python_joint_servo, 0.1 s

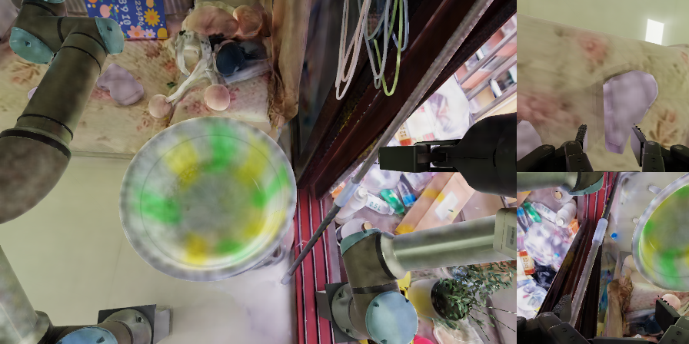R joints 2 -52 -78 -142 62 93, 257 -257 866, 46 -1 -89, 1 100 -1, 88. L joints 85 -48 55 -102 -64 1, 812 528 513, 12 44 -89, 4 89 45, 49. Camera 117 -9 1174, 39 -9 -92, -10 -99 5
right.servo_j([0.032, -0.900, -1.368, -2.484, 1.083, 1.629])
right.gripper.move(0.088)
left.servo_j([1.491, -0.841, 0.955, -1.786, -1.112, 0.020])
left.gripper.move(0.049)

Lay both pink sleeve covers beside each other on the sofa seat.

left.servo_j([1.488, -0.847, 0.946, -1.773, -1.111, 0.018])
left.gripper.move(0.050)
